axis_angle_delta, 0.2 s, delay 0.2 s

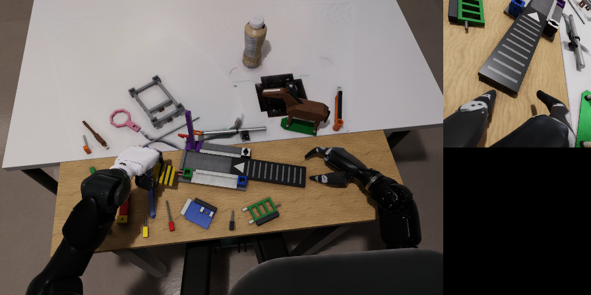R 461 -204 24, 12 77 -63, 93 14 34, 51, tips -1 82 174, -2 148 179, -14 100 120, -32 100 119, -50 102 118. L 453 201 70, -6 -25 -97, 98 -22 0, 51, tips -2 90 167, -6 154 175, 7 102 116, 26 106 115, 44 111 111. Camera 117 64 872, 44 -3 -90, -8 -100 0

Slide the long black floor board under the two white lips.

right position: 0.3 1.1 -0.1; rotation: 0.75 0.66 0.02 0.2; gripper: 5.0; ring: 0.0 0.0 0.0
left position: 0.0 0.0 0.0; rotation: -0.61 0.37 0.70 0.1; gripper: 0.3; thumb: 0.0 -0.1 0.0; index: 0.0 -0.1 0.0
